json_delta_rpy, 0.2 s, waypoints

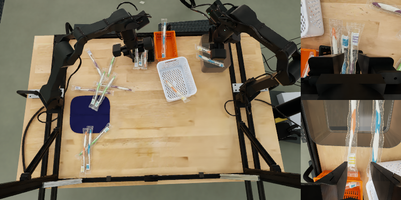R 213 -281 175, 14 11 -98, -99 3 -14, 26. L 204 57 85, -27 -19 -94, -12 98 -17, 27. Camera -270 3 1027, 26 -1 -96, -3 -100 0

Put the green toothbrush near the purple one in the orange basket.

{"right": {"rotation": {"roll": -0.1, "pitch": 0.1, "yaw": 0.0}, "grip": 0.32}, "left": {"position": {"x": 1.9, "y": 6.7, "z": 6.5}, "rotation": {"roll": 0.0, "pitch": -1.2, "yaw": -0.5}}}
